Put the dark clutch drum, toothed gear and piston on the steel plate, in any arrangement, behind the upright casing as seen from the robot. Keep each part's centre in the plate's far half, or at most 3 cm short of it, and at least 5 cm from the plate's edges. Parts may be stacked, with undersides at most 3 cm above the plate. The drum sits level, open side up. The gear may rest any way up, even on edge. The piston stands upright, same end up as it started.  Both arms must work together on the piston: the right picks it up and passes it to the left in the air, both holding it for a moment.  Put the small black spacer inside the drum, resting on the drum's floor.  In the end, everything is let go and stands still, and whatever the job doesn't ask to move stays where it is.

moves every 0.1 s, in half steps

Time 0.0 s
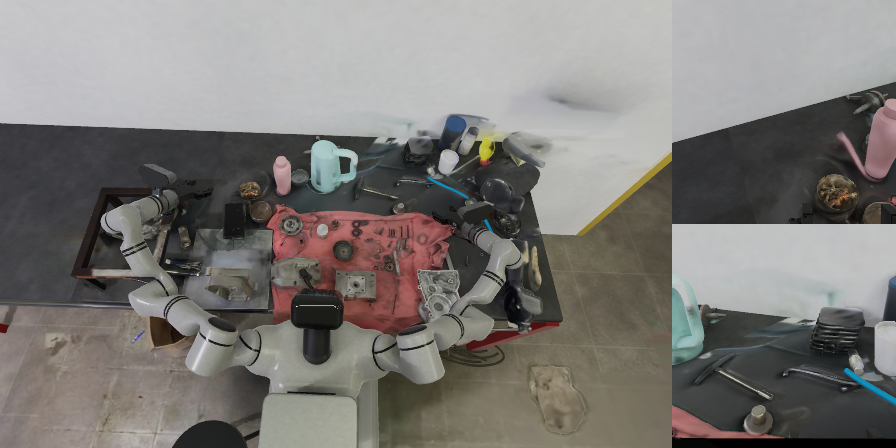C562 R598783418469557576594504535062e592750314 L393756423532561572591502458062e387736326

R475502502498498500460 L513506498498504502483
R451506503496498501460 L525514496495506505484
R414512505493494503460 L544524494490510508489
R395516508491492503469 L554530491488514508500
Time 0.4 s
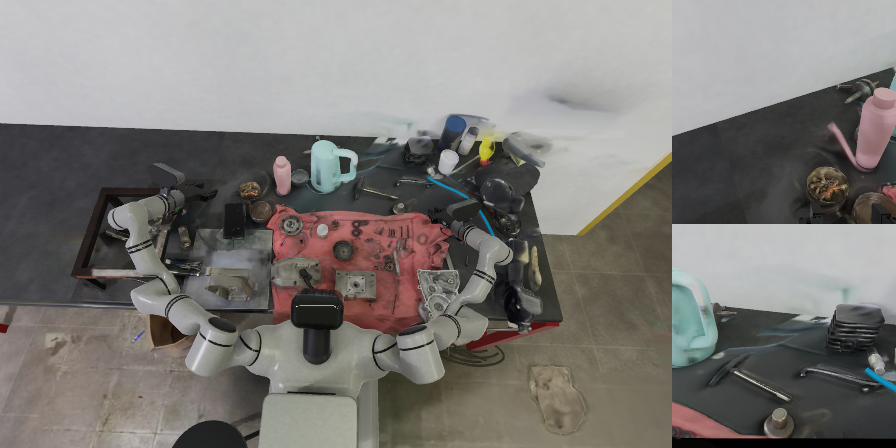C562 R587784419467559574593506536012e589753315 L399760422533566568588504453046e389736327

R378514511489490502481 L571536490488518510500
R376514511489492502500 L581542488485520514500
R372512512491492503500 L590546487483522515500
R372516510491490503500 L589546489483522515500
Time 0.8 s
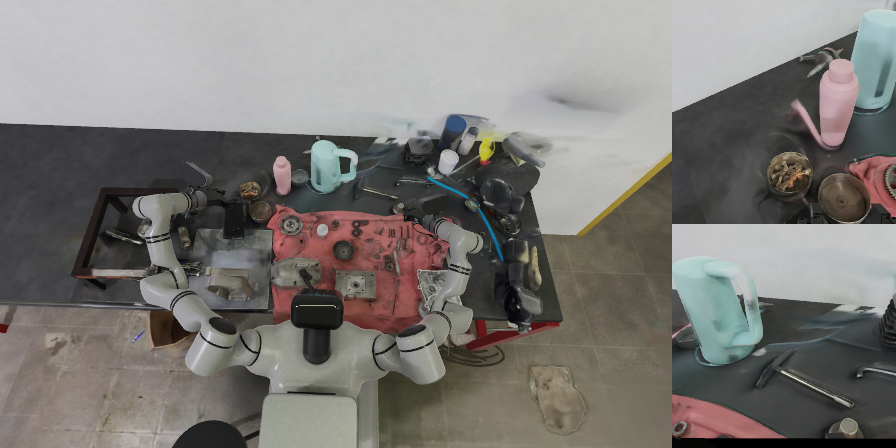C562 R562787421462564567591511540000e580757319 L415768420535576555580506441046e394736332

R372514510491490503500 L590546487483522513500
R374512512489492502500 L590546487483522513500
R372510512489492502500 L586552487481522515500
R372510512491490503500 L584556484481522515500
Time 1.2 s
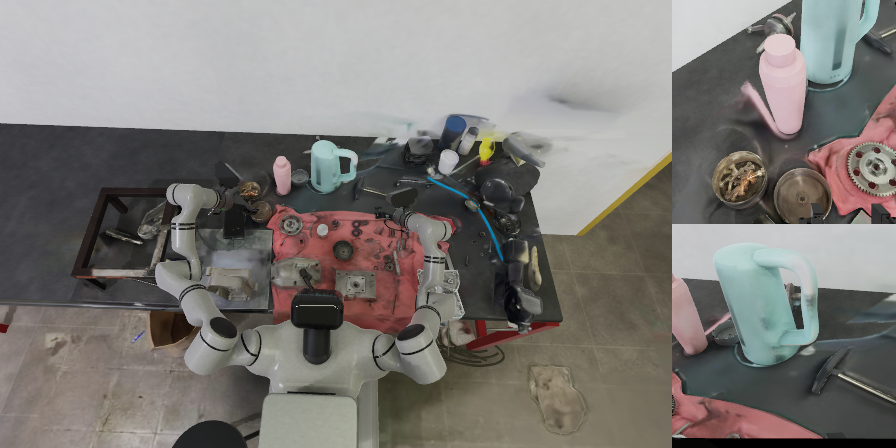C562 R537790423458567561589516543000e570758326 L432779417534586539569506428046e402735340

R372512510491490503500 L574566483483522515500
R372510510491492503500 L567576479481522515500
R370512510491492503500 L550576480483520513500
R372516510491490503500 L542570483486520512500
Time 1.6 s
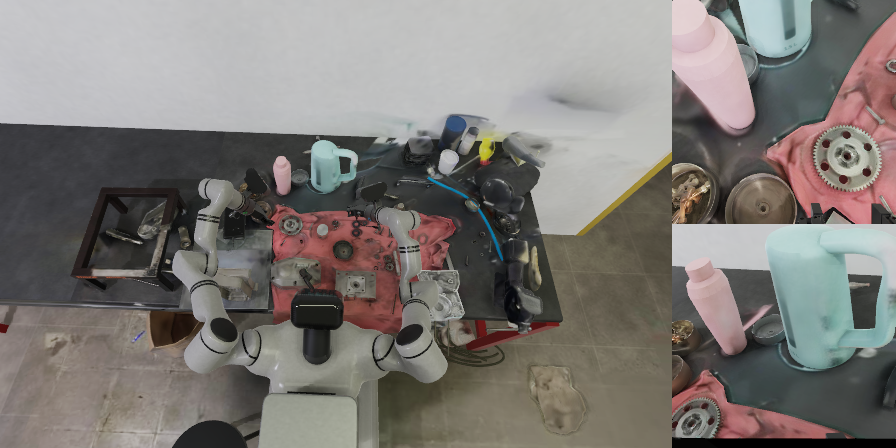C562 R512793425453571553586522546000e559755333 L444794413529593523557503418046e411735345

R373520508491492503500 L529560485488514510500
R375520508494494501500e448470529 L526548488491512506500
R373528504498494500500e448474521 L519532493493508505500
R377528507 L513522494495506503500
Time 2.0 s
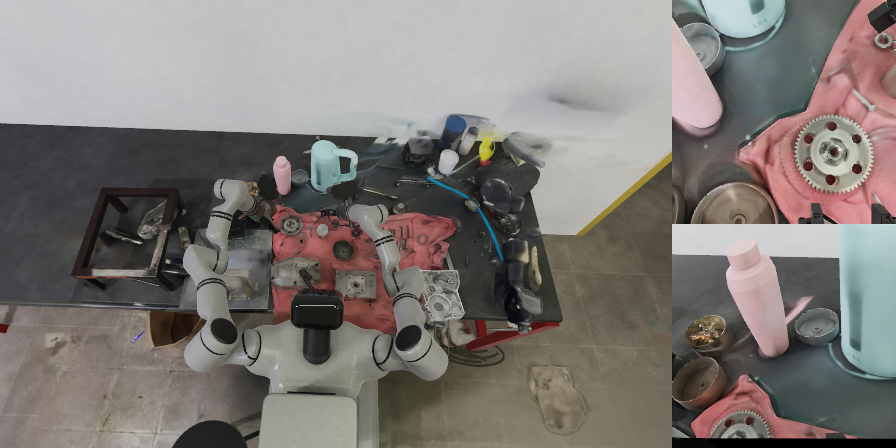C562 R488799427451572549584524548000e548750338 L448803411526595515551500414046e417735347

R396530502 L508510499
R414524501 L502506498
R447518501
R464508500
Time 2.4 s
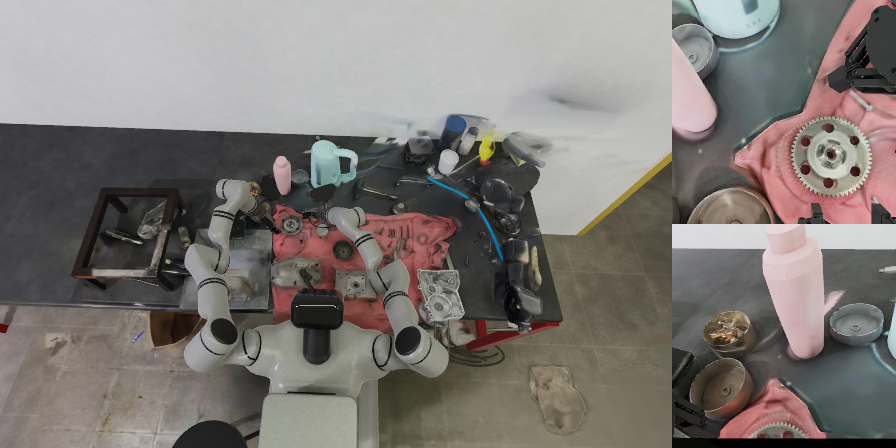C562 R473803427451572549584524549000e538747339 L449804410526595514550500413046e418735348

R484504501e499488508
R492500499e505492505
R502498502
R502498502
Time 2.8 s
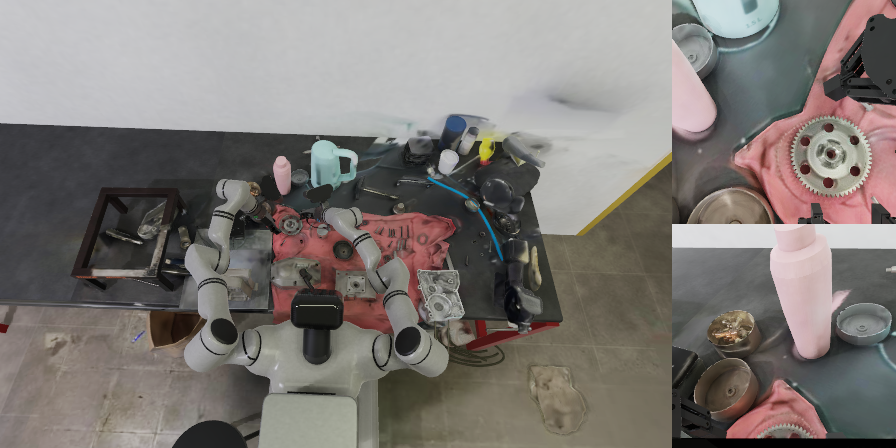C562 R471804427451572549584524549000e538746340 L449804410526596514550500413046e418735348

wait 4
R501512504500502500500 L499512504
R501524506 L499524508500502498500
R498532502500504500500 L499530508
R494528501 L501528508502504498500
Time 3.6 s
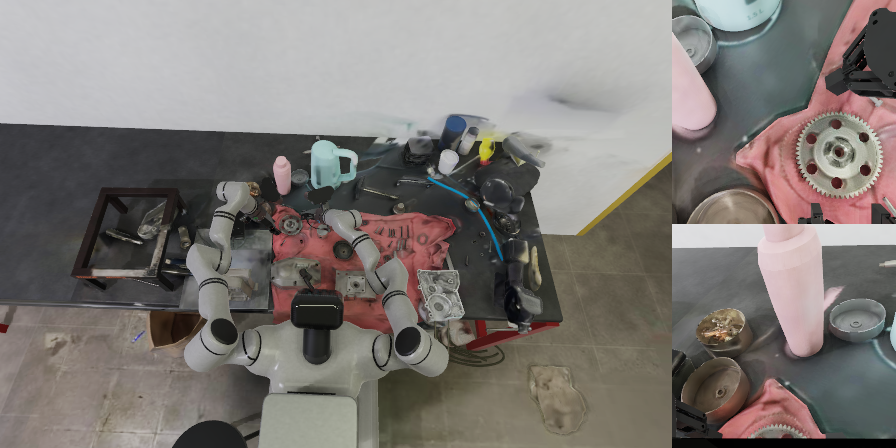C562 R472808428452572550585524547000e537746340 L448808412526595515549500413046e419736348

R496532499 L505526505
R494530497 L502530500
R490520496 L502526498
R490516496e501492504 L502518498
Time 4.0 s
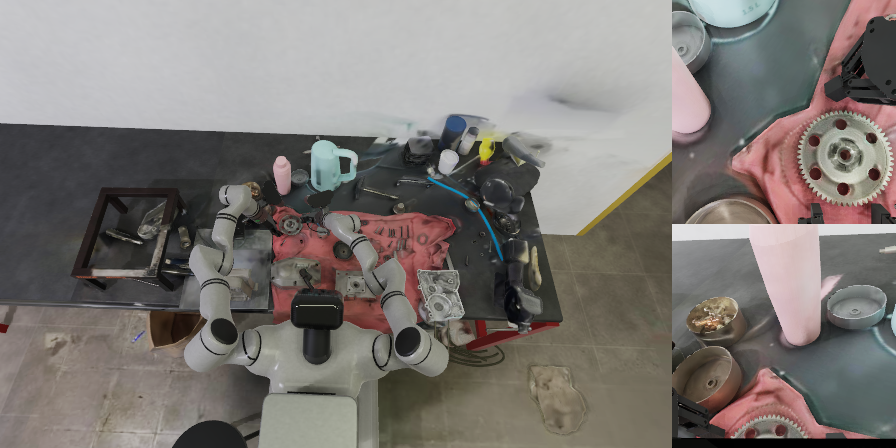C562 R472814428452572550585524547000e536746339 L449813413527595515548501412046e421737348

R489508496e503492505 L504510501
R492500499 L506506503
R489498496 L511500506
R485498493 L515498507
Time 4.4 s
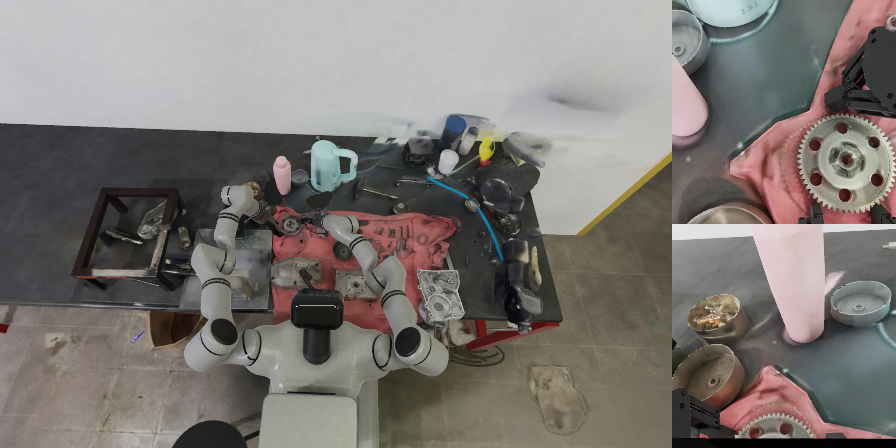C562 R470814427452572550585524546000e536746340 L450814413527595515548500412046e422737348

R481498491 L515500507
R482500489 L519498509
R484500489 L517498509
R482502489 L516496511
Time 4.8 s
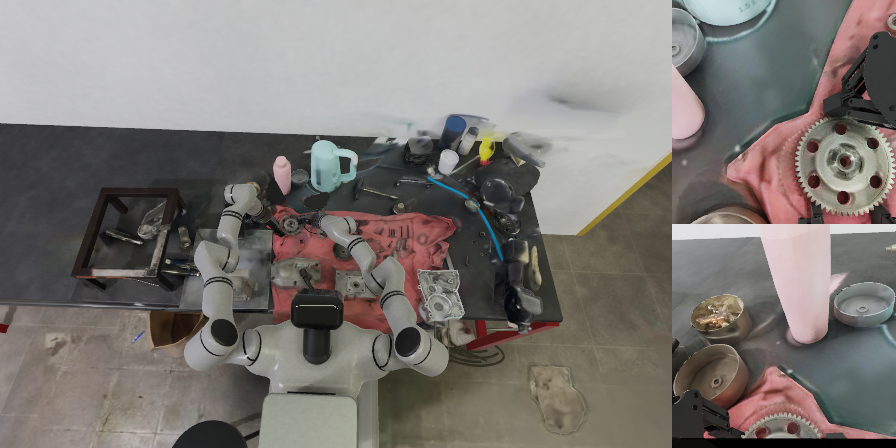C562 R469814427453572551586523546000e535746339 L451815413525596514548500412046e424735349

R482498489 L516492511
R482494489e507492507 L516488511
R484486489e513492508 L514480511
R484476489 L516472511
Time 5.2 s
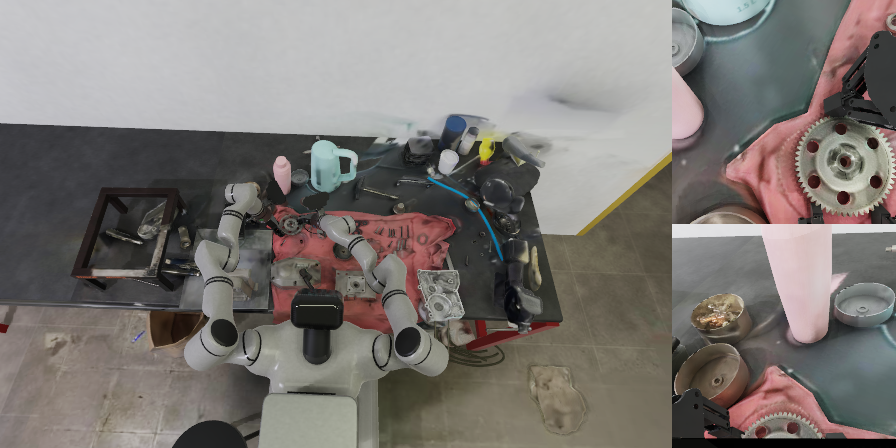C562 R469813427454572551586522546000e537745340 L451814413525596513548500412046e425735350

R481474491 L516468513503500494500
R483480491 L516470511503500494500
R485488491 L518476511505500495500
R485494491 L518482511505500495500
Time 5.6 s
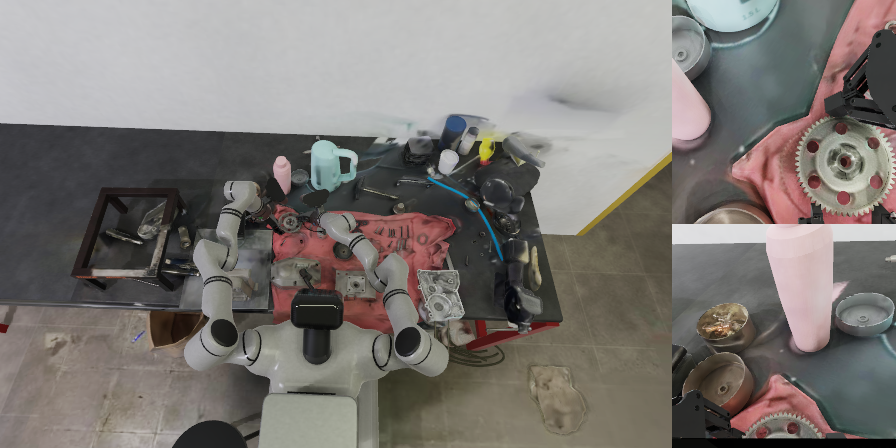C562 R469810427453572551586522546000e538744341 L450811413525596513548500412046e424734350

R484498489 L517490509503500494500
R484498489 L517490509503500494500
R484498489 L516490511503502494500
R484498489 L516490511503502494500
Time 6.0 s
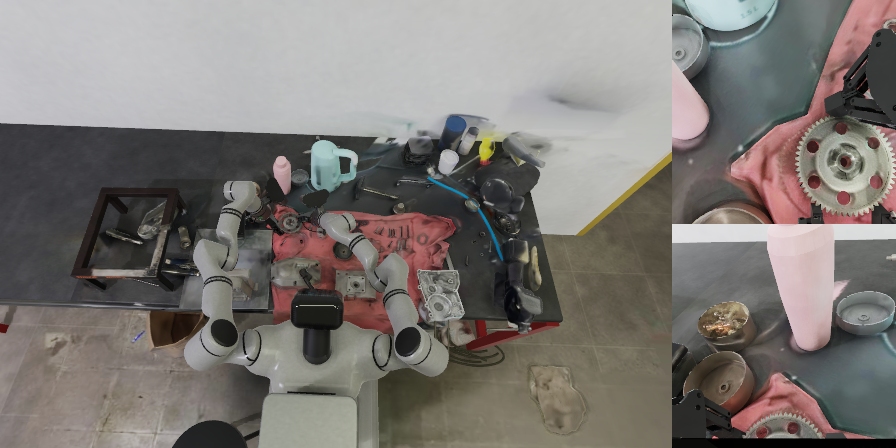C562 R469810427453572551586522546000e538744341 L450811413525596513548499412046e424733350

R485498491 L518486511505500495500
R487498492 L520486512505500495500
R487500492 L520488512503500494500
R487500492 L520490512503500494500
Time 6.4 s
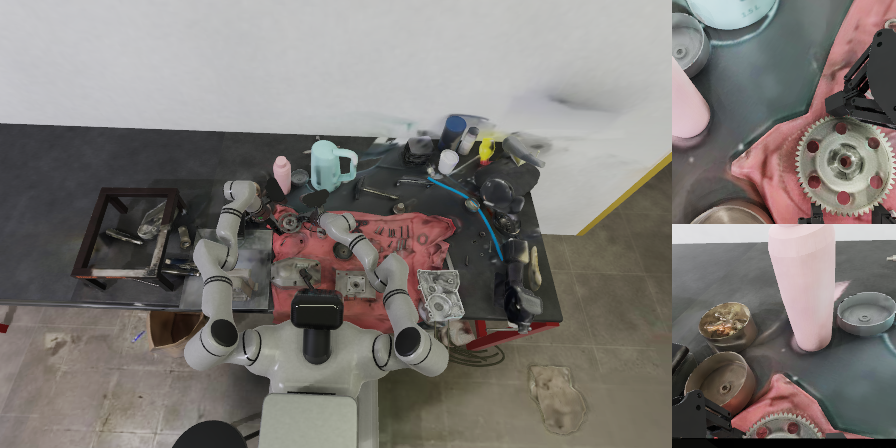C562 R469810427453572551586523547000e538744341 L450811413524596513548499413046e424733350

R487500492 L520488514505502495500
R487498492 L520488514505502495500
R487498492 L520488512505500493500
R487498492 L520488512505500493500
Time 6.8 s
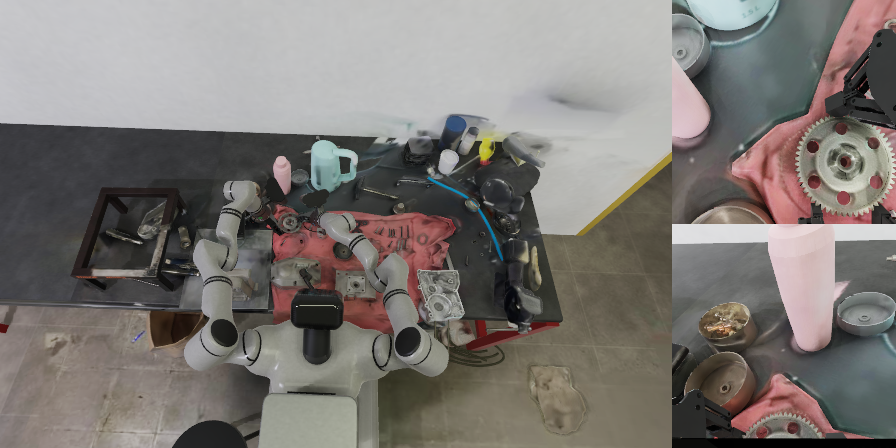C562 R469810427453572551586523546000e538744341 L450811413524596513548500412046e424733350

R487500492 L520490512503500494500
R487500492 L520490512503500494500
R487500492 L520488514505502495500
R487500492 L520488514505502495500
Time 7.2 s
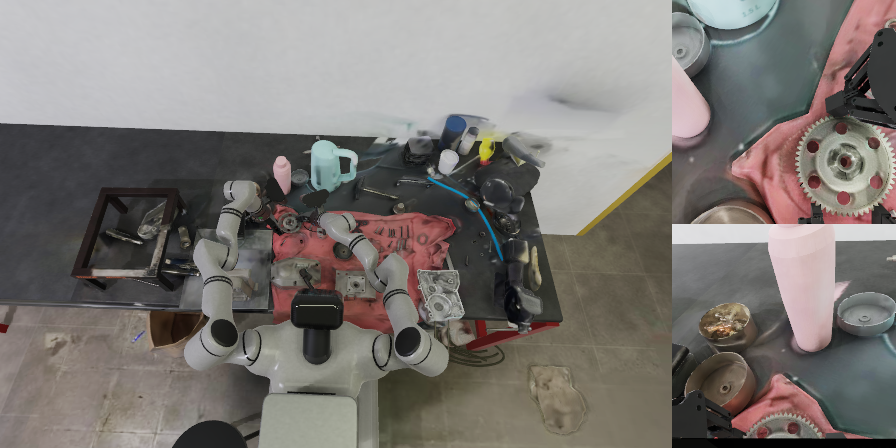C562 R469809427453572551586523546000e538744341 L450811413524596513548499412046e424733350

R487500492 L520488512505502495500
R487500492 L520488512505500493500
R487500492 L520488512503500492500
R488500490 L521488510503500494500
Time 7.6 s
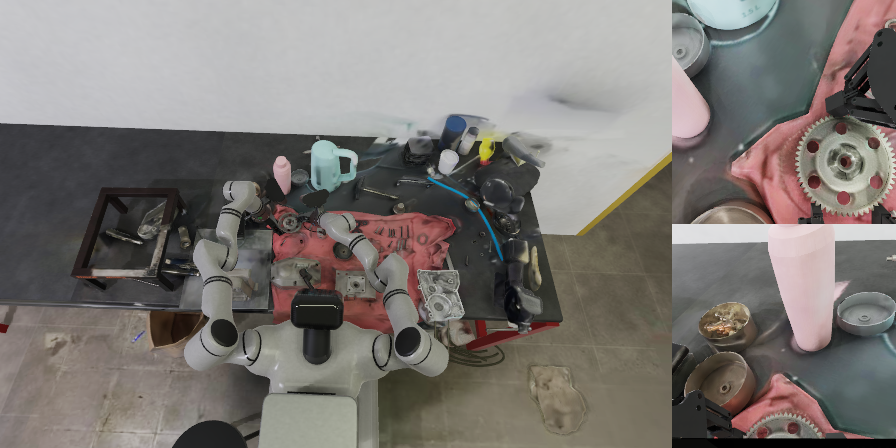C562 R469810427453572551586523546000e538744341 L450811413525596513549499413046e424734350

R487500492 L520486512505502495500
R487500492 L520488512505502495500
R487500492 L520490512503500492500
R487500492 L520488512503500492500
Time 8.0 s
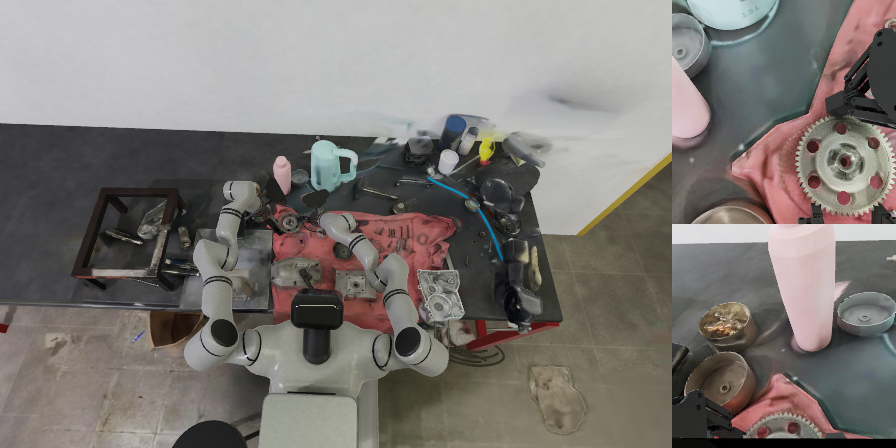C562 R469810427453572551586523547000e538744341 L450811413525596513548499412046e424733350

R487500492 L520488512505500495500
R487498492 L520486512505502495500
R487500492 L520488512503502494500
R487500492 L520488512503500494500
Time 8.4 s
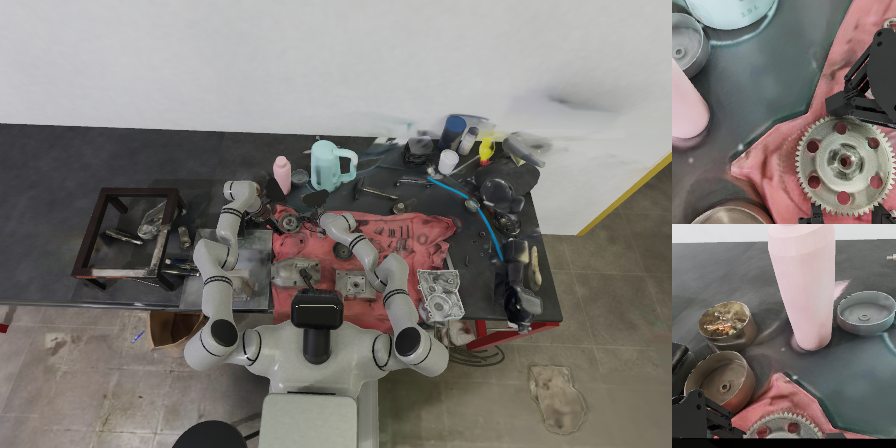C562 R469810427453572551586523546000e538745341 L450811413524596513548499412046e424733350

R487498492 L520486512505500495500
R487498492 L520488512505502495500
R487500492 L520490512503502492500
R487500492 L520490512503500492500
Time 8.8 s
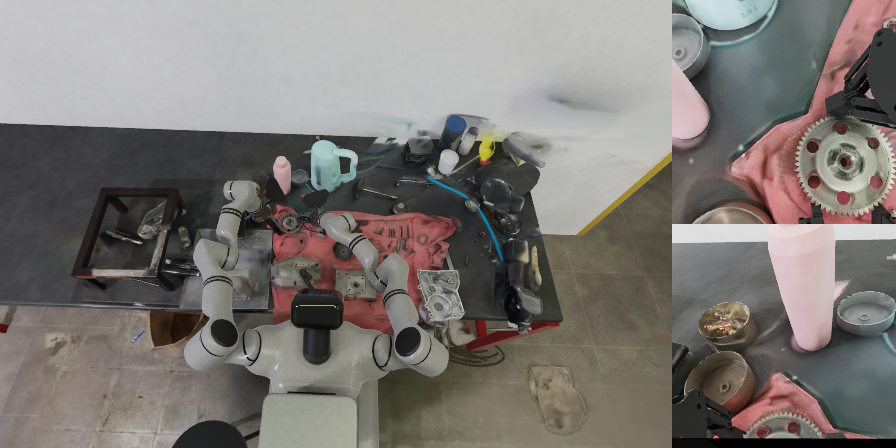C562 R469810427453572551586523546000e538745341 L450811413525596513548499412046e424733350

R487498492 L520486512505500495500
R487498492 L520486512505500495500
R487498492 L520488512503500494500
R487500492 L520490512503500494500
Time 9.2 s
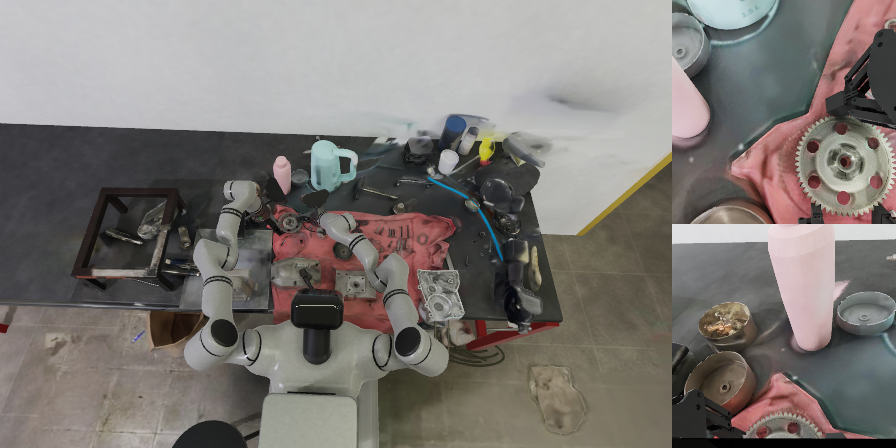C562 R469810427453572551586523546000e538745341 L450811413524596513548499413046e424733350

R487498492 L520488512505502495500
R487498494 L520488514505502493500
R487498492 L520490512505500493500
R487498492 L520488512503500494500
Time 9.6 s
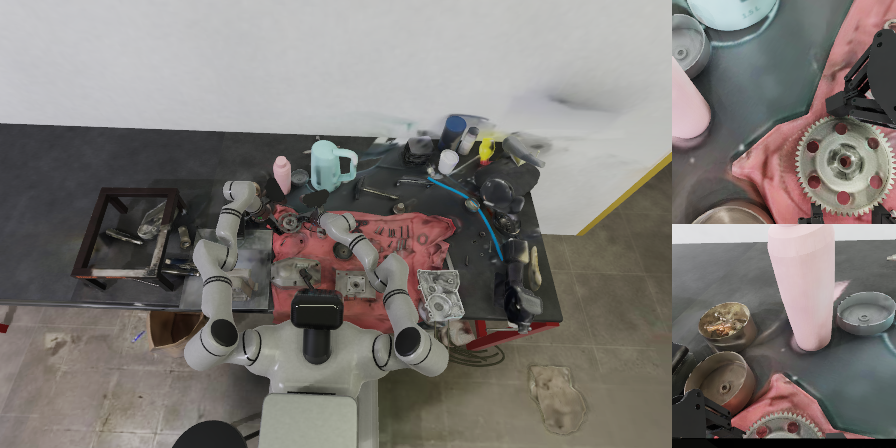C562 R469810427453572551586523546000e538745341 L450811413525596513548500412046e424734350

R487498492 L520488512503500494500
R487498494 L520486512505500495500
R487498494 L520486514505502495500
R487500492 L520490512505502495500
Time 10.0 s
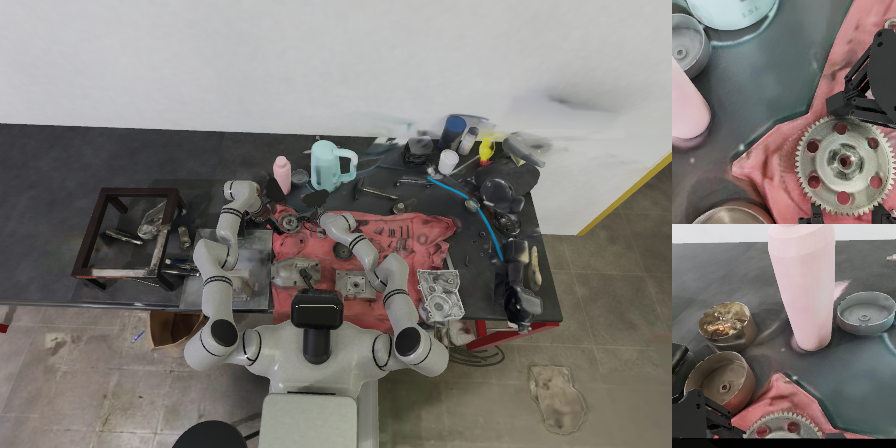C562 R469810427453572551586523546000e538745341 L450811413524596513548500412046e424734350

R478498484 L513488504503500492500
R472498477 L505488495503500492500
R459500466498494502500 L493488483503498494500
R452500459497494504500 L488488478503496494500
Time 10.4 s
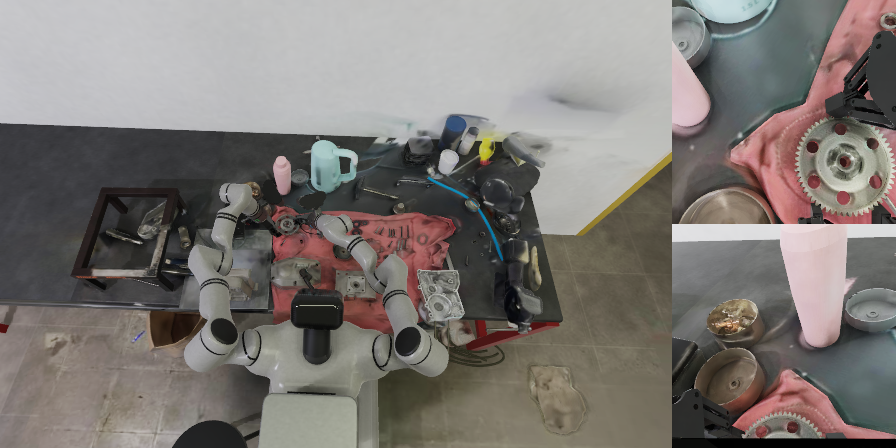C562 R466810424453573550585523547000e538746340 L447810410524596514549500413046e419738347

R440498449499494504500 L475492467503496494500
R433496443500492502500e494504497 L467490460503496494500
R428496437500490502500e490496500 L461490455503496494500
R426490438499490504500 L461490455503496492500
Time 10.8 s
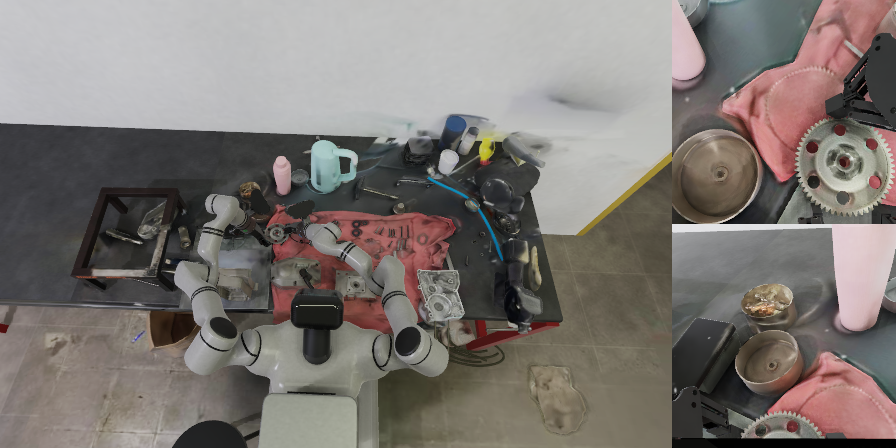C562 R456810414452573549584523549000e536747339 L438810400524596515552500414046e408745338

R424490438499492504500 L459492454503494494500
R420494433500490502500 L456492450503494494500
R420494433502490502500 L456492452503496494500
R422494434501490504500e474486499 L456494452503494496500
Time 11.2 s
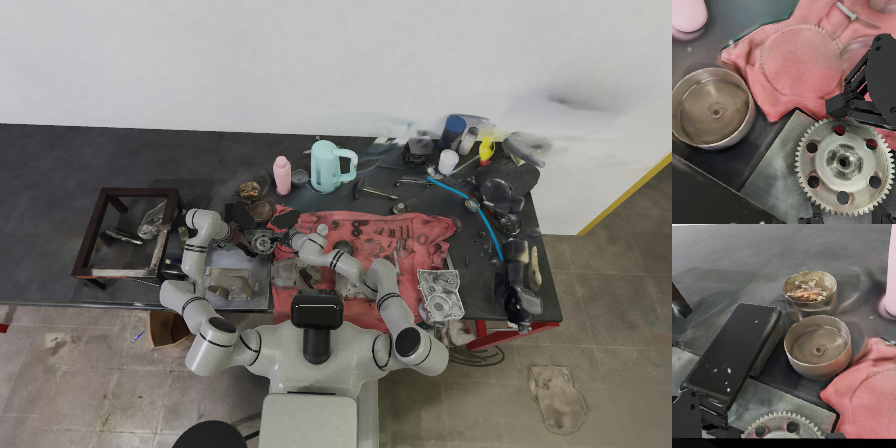C562 R444810403450573547583523552000e531747337 L426810388524596516555500417047e399750328

R430496439499490504500e477480506 L463496457503496496500
R436492448499490504500 L469494466503496494500
R446500460499494504500 L481502480503498494500
R470516472 L479516480
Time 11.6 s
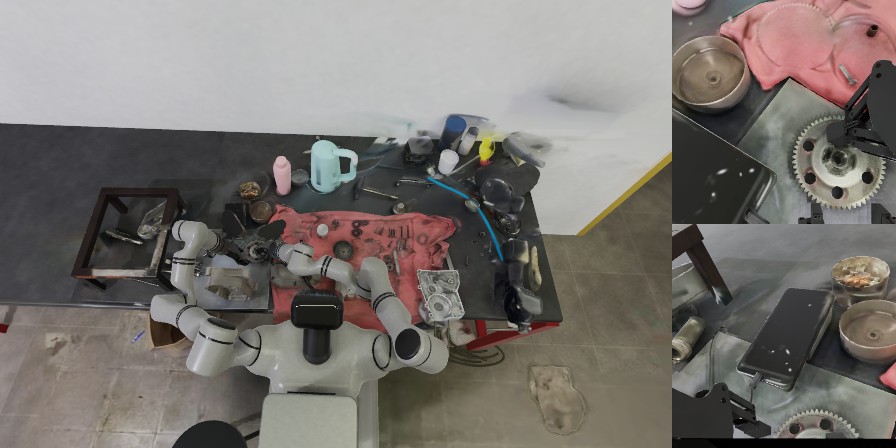C562 R433810394446572544579525555000e526745337 L421810382526595517557500418046e395752320

R495518495e493488505 L488516488
R500516500 L497512495
R511516504 L498506500
R519518505 L493506495
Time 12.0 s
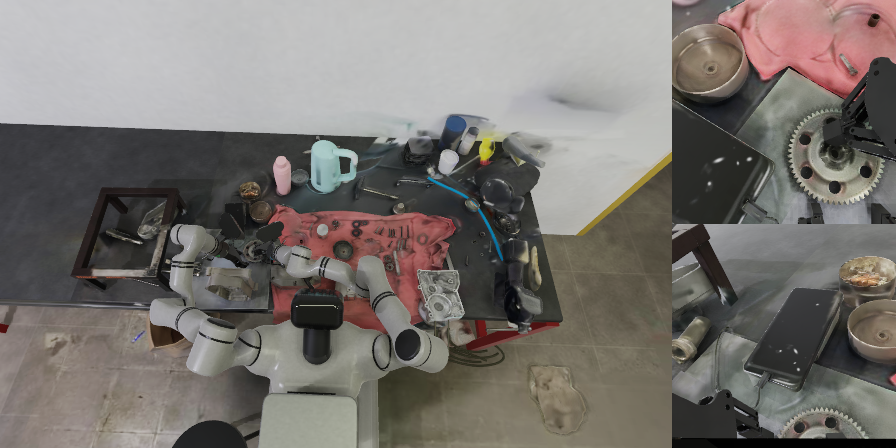C562 R431810393445571544579526556000e526743338 L419812381526595518557500418046e394753318

R527518509e514484515 L487504492
R532518514e519480520 L484500489
R536516516499502494500 L483498491
R535516518499502494500 L485496491
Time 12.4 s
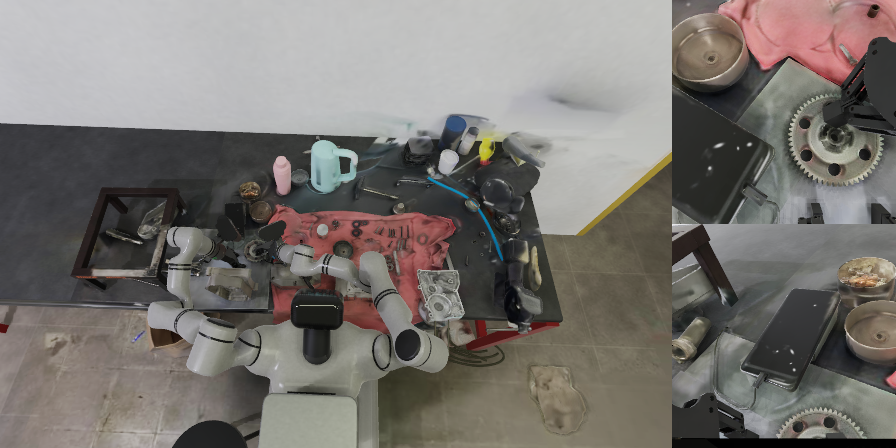C562 R432810394444570543577526557000e528741340 L417813379526595517557499418046e393753316

R534504516499504494500 L491486494
R532492516499504494500 L494474497
R527480517e517468521 L498468500
R520468516e519464522 L500464502
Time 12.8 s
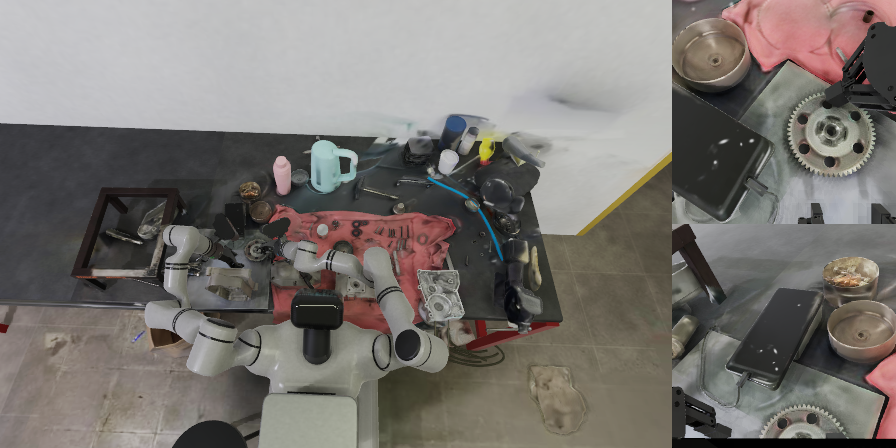C562 R437808396446573543579525556000e531738342 L416808378526595517557499418046e392752317

R510474514 L498476502
R506490511 L498490502
R503500505
R503500505
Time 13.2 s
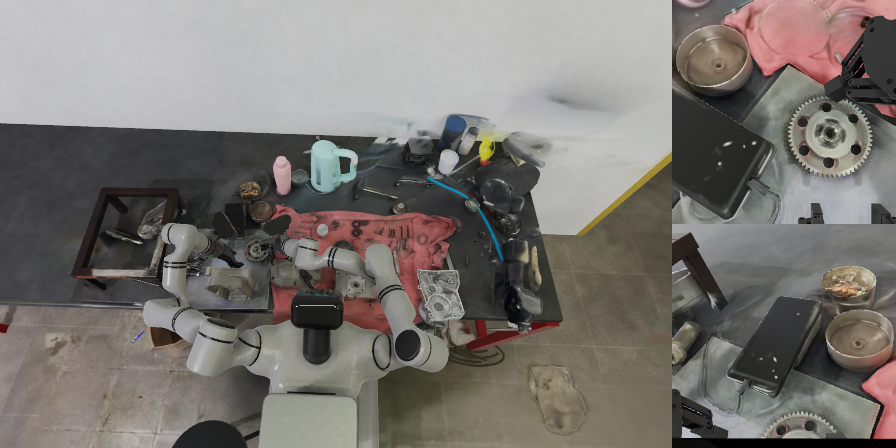C562 R438806397446572543579525556000e532736344 L416806378526595517557499418046e392751317

R503498507
R503498507
R503500507
R505500507
R503500505
R503500505
R503498505
R503500505
R503500505
R503500505
R505500509504498499500
R504502511507494497500
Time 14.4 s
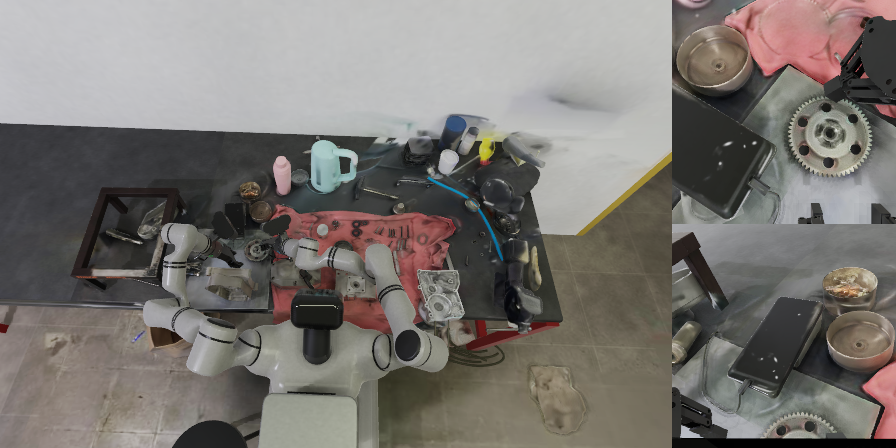C562 R437806397446572544578524558000e532736344 L416806378526595517557499418046e391751317

R505502515507492495500
R507504517507494495500
R505500517509492495500
R503502515509490495500e499482506
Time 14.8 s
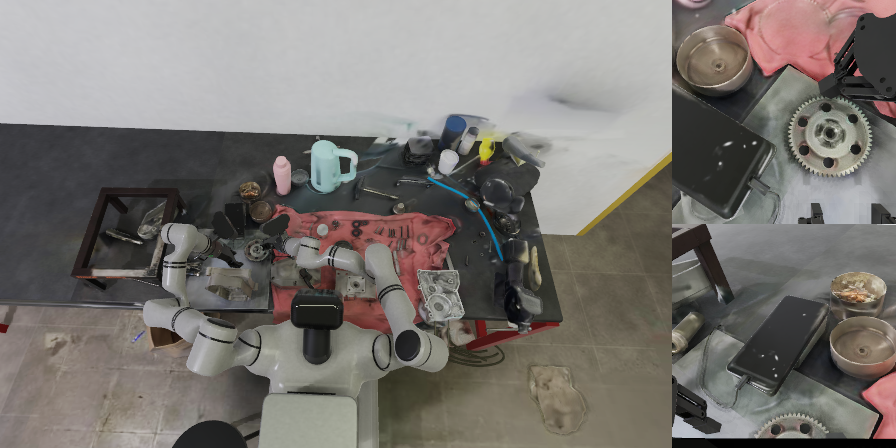C562 R438807398445572543575518564000e532735344 L416806378526595517557499418046e391751317

R505500515507492495500e497480506
R505496519509492495500
R503498517509492495500
R505502515507492495500
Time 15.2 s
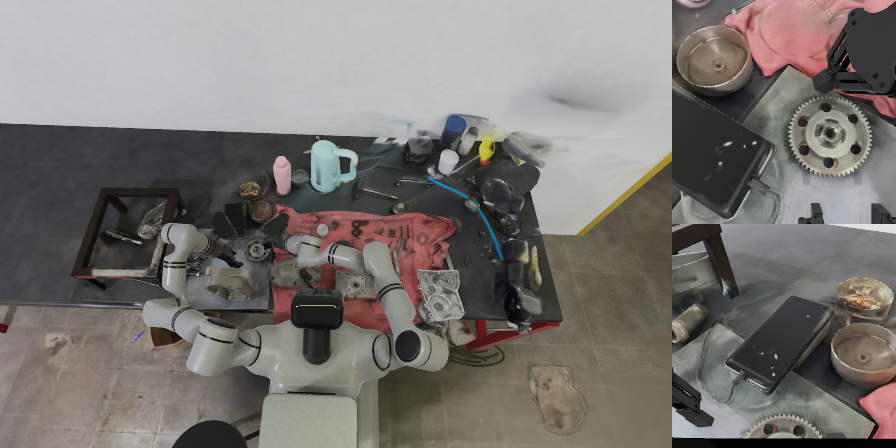C562 R438808401445571543571512570000e531733345 L416806378526595517557499418046e391751317

R503502515507492495500
R503502515507492497500
R502502511507492497500
R504504511507492495500
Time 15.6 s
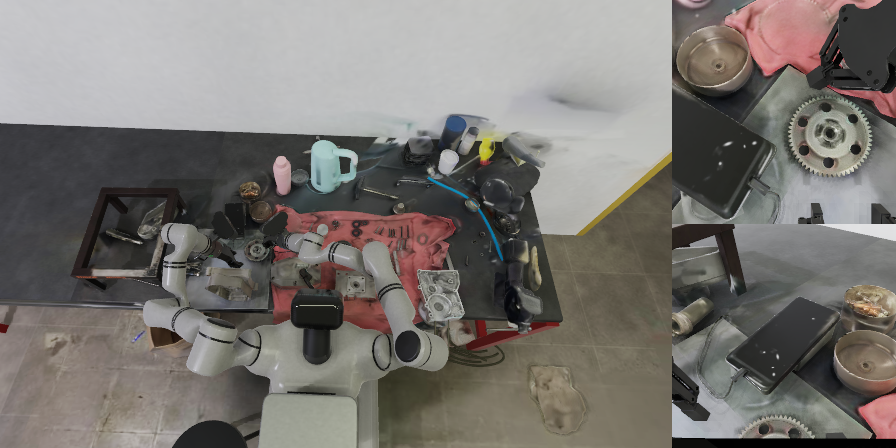C562 R438808402444571543566507575000e531733344 L416806378526595517557499418046e391751317

R506512511507494495500e492494501
R502516511504496499500
R499518508
R498524502
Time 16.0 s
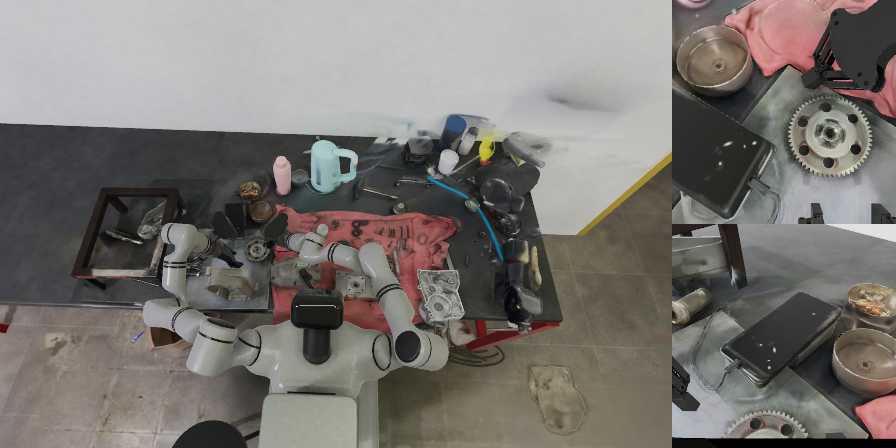C562 R439811404444570543564504577000e529733344 L416806378526595517557499418046e391751317

R488518486
R485506479
R481498478
R481500480
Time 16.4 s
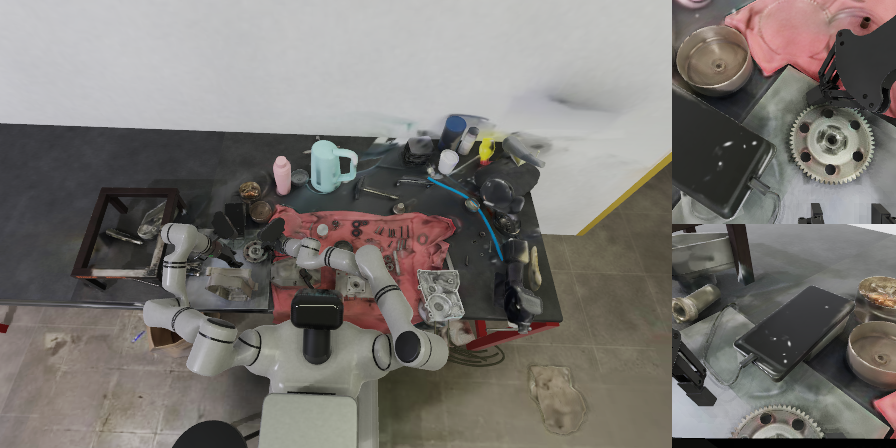C562 R436813400444570543565505576000e527734343 L416806378526595517557499418046e391751317

R485500483
R486500485e486488500
R495500495e490486500
R498496502
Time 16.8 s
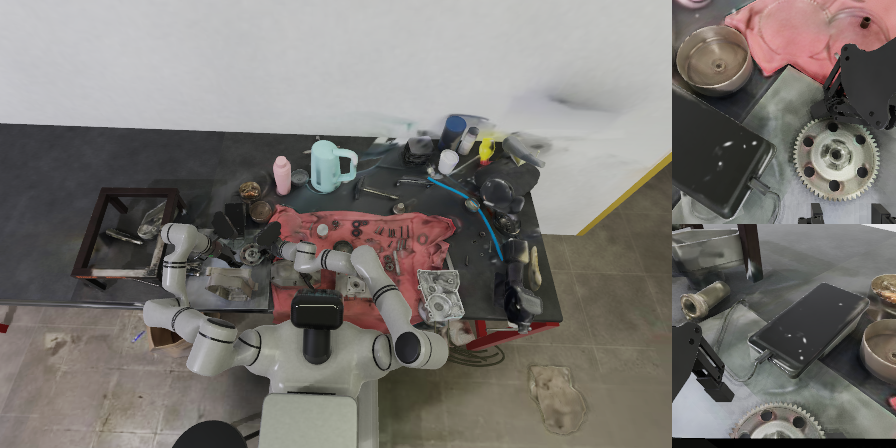C562 R433813397444571543564504577000e525733343 L416806378526595517557499418046e391751317

R501496504
R501496504
R501498504
hold
R501498504
R501498504
hold
R501498504
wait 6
R507484505500496498500
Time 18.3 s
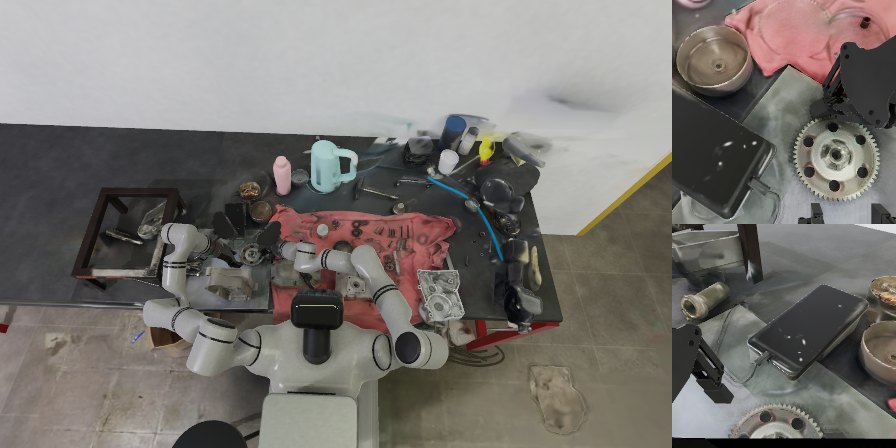C562 R434813397444571543563503578000e527732343 L416806378526595517557499418046e391751317

R514468513500494498500
R539450523500490500500
R558442527500484500500
R597450537500484502540 L511494506502504498516
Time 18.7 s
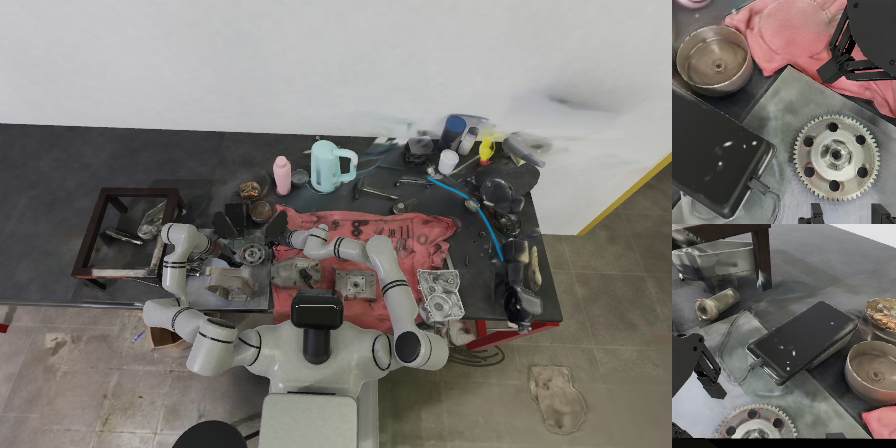C562 R442803401439570537553500585004e537727347 L416806378526595517557500418048e392750318

R618460533498484502540 L521486510503508496516
R635474532496484499540 L537476519501516494511
R631476529498482502533 L546470524501522492500
R632488523496484501520 L563462533504528489500
